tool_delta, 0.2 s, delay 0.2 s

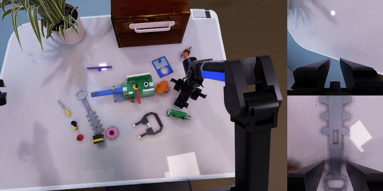R 188 744 247, -1 100 -1, 86 1 -51, 42. L -578 582 212, -32 83 45, -3 47 -88, 22. Camera 759, -2 95 30, 100 2 0

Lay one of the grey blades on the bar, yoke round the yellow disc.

R501500501501500500467 L500500500500500500514
